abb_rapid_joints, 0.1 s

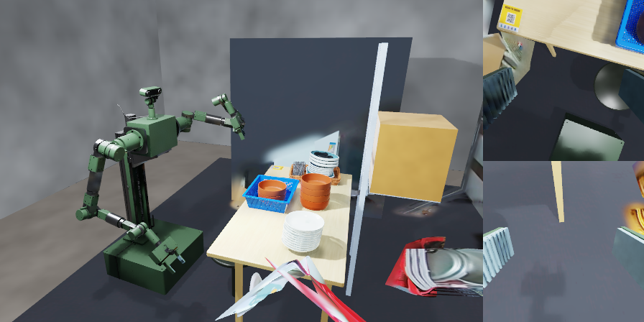R joints 79 -77 -86 -94 18 37 -3, 486 -400 -236, 73 1 -68, -2 -100 -3, 86. L joints -166 -64 140 -124 -68 132 -96, 545 348 312, 39 14 -91, 34 -94 0, 86. Torso joints 560. Base. Head 0 10. Camera 1373 -1557 888, -38 86 -34, 92 40 0
T_ROB_R: MoveAbsJ [78.6,-76.7,-86.0,-94.2,18.2,37.0,-3.3], vmax, fine, tool0;
T_ROB_R: g_MoveTo 86.0;
T_ROB_L: MoveAbsJ [-165.6,-63.8,139.9,-123.7,-67.9,131.9,-96.2], vmax, fine, tool0;
T_ROB_L: g_MoveTo 86.0;
Set_torso [560.4];
Set_base [0.0,0.0,0.0];
Set_head [0.0,9.7];

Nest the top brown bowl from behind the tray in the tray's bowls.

Set_base [10.6,0.5,-1.0];
